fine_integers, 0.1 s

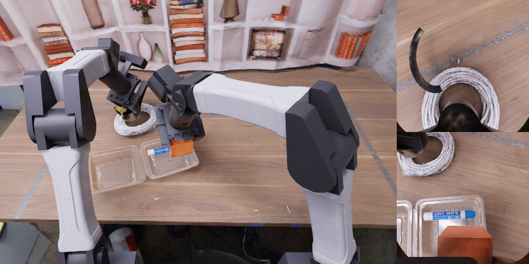R 321 81 106, 46 20 -87, 30 -95 -6, 60. L 499 264 76, 44 -21 -87, -46 -89 -2, 57. Camera -132 16 638, 68 2 -73, 1 -100 -2
32076,8098,10644,-28835,-4213,-7487,6008,49938,26368,7617,28628,-7117,7547,5697

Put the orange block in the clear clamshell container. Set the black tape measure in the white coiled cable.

32314,9598,10145,-28881,-3878,-7489,4222,51581,26313,9286,28225,-7704,8838,4598
